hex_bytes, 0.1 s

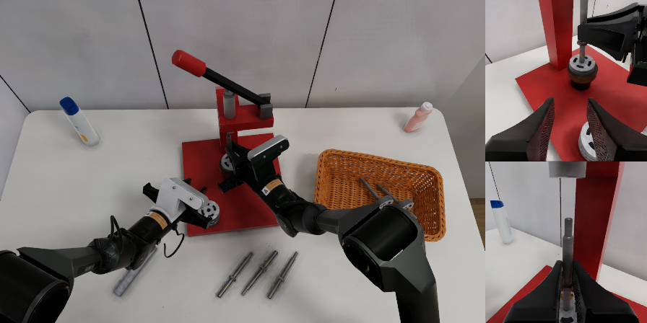R -22 779 448, -60 11 79, 80 1 60, 10. L -105 805 360, 45 46 77, 86 0 -50, 35. Camera 927, 0 88 47, 100 0 0

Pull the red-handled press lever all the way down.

7E98087FC7FF81C800FFF800800800800800800A58
